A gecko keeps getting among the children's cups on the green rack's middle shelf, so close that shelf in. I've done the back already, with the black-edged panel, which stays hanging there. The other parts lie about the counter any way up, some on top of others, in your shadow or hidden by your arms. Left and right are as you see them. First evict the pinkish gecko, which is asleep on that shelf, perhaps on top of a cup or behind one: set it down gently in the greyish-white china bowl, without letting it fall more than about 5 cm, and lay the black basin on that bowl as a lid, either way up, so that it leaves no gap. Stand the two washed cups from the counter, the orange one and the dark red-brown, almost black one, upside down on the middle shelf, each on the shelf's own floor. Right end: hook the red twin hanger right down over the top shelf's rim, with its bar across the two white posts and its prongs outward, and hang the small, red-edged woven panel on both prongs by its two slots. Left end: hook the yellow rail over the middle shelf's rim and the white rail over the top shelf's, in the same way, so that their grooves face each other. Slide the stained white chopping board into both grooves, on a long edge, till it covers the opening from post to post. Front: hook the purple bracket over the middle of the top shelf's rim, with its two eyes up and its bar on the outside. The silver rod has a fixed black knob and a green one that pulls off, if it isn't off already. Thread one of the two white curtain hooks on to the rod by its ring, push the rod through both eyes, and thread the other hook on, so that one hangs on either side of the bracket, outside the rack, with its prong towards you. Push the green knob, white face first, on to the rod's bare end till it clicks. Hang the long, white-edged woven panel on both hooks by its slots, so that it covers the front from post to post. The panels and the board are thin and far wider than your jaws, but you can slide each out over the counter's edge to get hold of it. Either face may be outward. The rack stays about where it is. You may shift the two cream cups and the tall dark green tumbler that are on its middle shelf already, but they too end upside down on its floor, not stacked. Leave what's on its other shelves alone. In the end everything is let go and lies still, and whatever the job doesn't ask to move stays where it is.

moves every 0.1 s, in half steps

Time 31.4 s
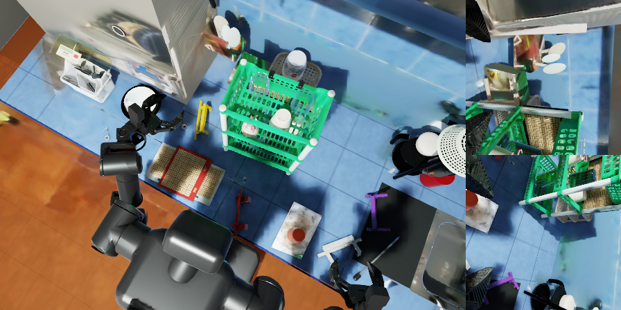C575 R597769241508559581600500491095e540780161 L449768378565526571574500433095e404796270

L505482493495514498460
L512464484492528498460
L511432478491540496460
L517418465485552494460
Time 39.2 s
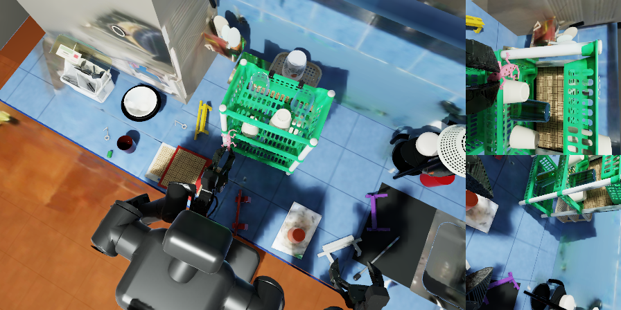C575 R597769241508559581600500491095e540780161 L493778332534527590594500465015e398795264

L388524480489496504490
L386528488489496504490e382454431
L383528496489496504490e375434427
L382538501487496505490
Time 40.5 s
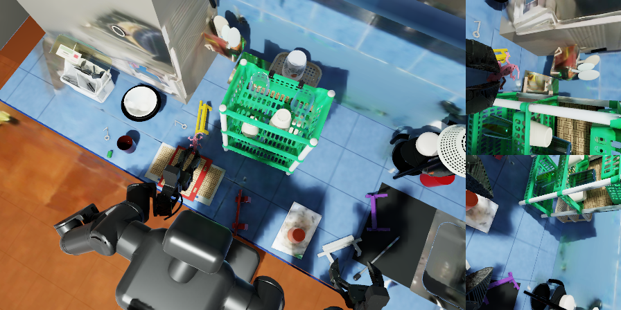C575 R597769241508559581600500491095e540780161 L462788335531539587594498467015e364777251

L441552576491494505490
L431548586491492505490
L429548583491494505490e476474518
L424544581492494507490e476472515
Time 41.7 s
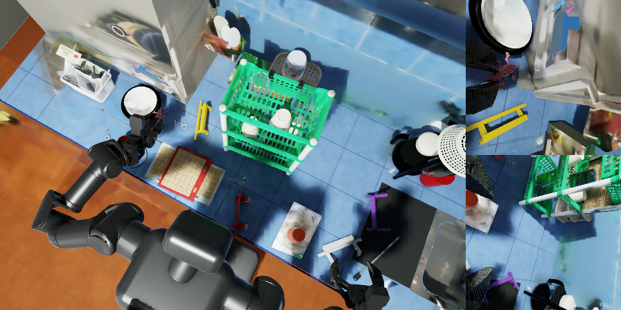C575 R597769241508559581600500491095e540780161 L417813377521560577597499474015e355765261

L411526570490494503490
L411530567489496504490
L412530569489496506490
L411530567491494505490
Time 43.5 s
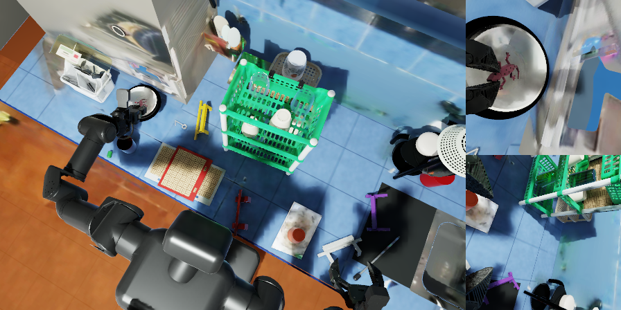C575 R597769241508559581600500491095e540780161 L391837401508576564599500487015e361763285

L503540505
L501528502
L501512502
L504508498
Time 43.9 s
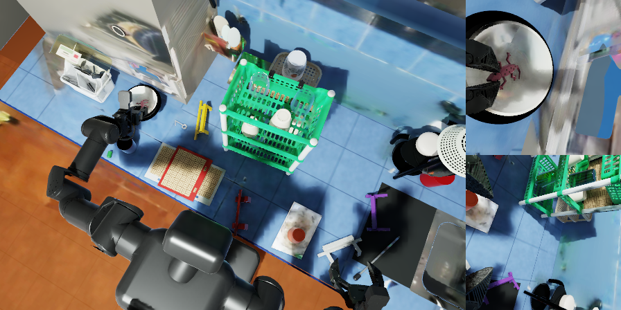C575 R597769241508559581600500491095e540780161 L391841402508576565599500487015e363765286

L503506496
L503506496
L503506496
L503506496
L503504496
L501504497
L501504497
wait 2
L502500499497500499514
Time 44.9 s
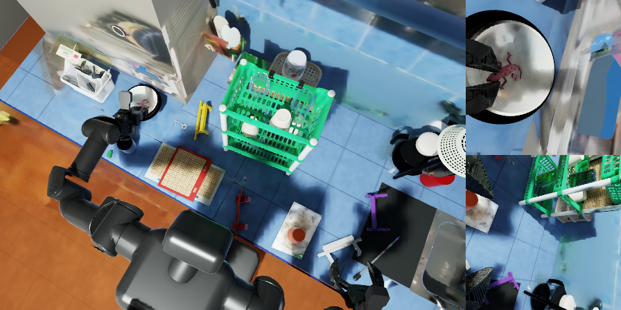C575 R597769241508559581600500491095e540780161 L391842401508576564599500487015e363765286

L502500499497500499514
L499496503500500500512
L497494504501500502506
L497496504
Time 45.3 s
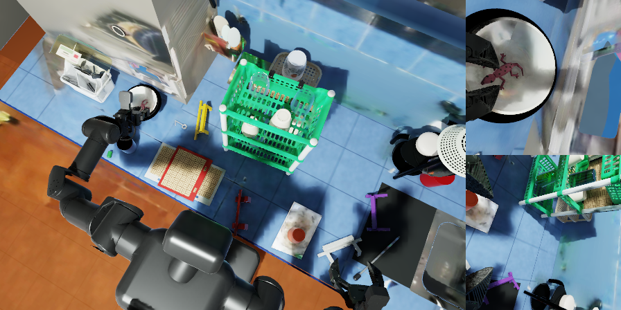C575 R597769241508559581600500491095e540780161 L392843401509577564599500487027e363765286

L499496503
hold
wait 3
L499484494
L498468488
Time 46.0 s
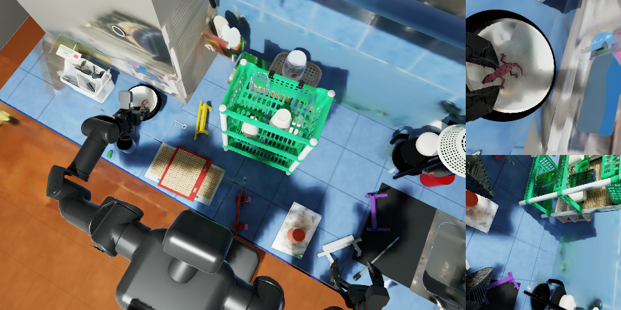C575 R597769241508559581600500491095e540780161 L392841401508577564599500487028e362765286

L498458483498502505500
L500456479496506509500
L513456482486518524500
L516460484478526539500
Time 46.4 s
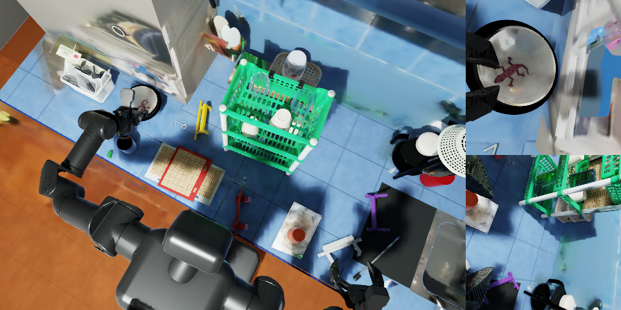C575 R597769241508559581600500491095e540780161 L392833395503583556597512478028e361758290

L527464494480532543500
L530474497479532541500
L531492499478530542500
L537498505479530541500
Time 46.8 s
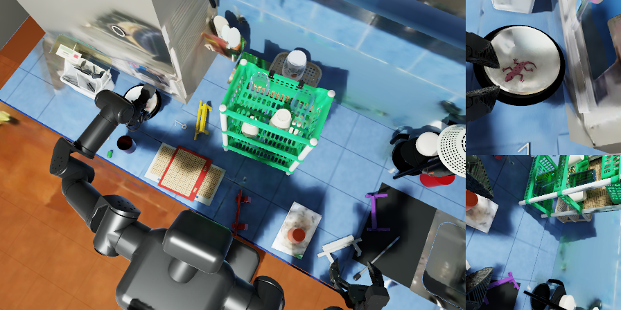C575 R597769241508559581600500491095e540780161 L396831392485590542581535454028e370753305

L542506502477530540500
L538508499477530540500
L534506499480526534500e569444567
L515502503484522534500
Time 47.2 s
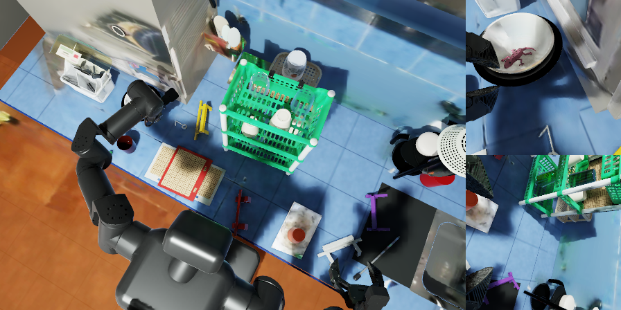C575 R597769241508559581600500491095e540780161 L403834390468590531560544433028e385749318

L506494511495512519500
L505494509498504505500
L496496505
hold
